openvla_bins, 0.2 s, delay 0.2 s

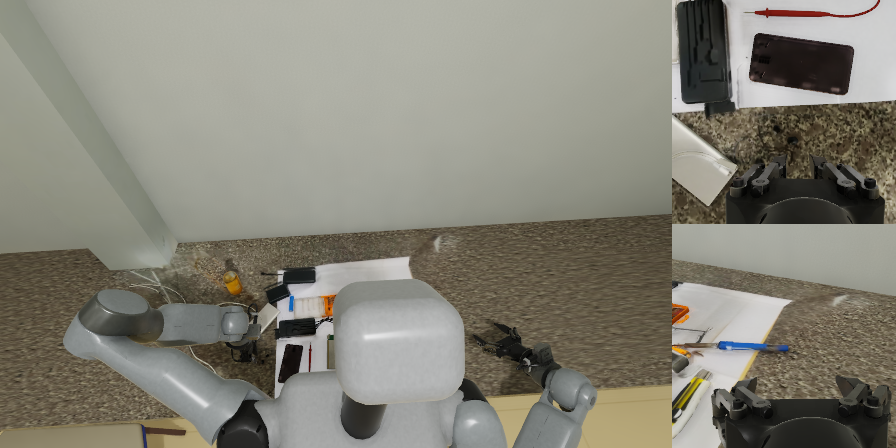R 496 354 1112, -30 -19 93, 91 -35 23, 89. L -282 471 1166, 9 64 76, 4 76 -64, 26. Camera 1248, -3 -65 -76

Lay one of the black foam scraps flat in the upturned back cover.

128 128 128 128 128 128 255 131 130 132 127 132 131 75
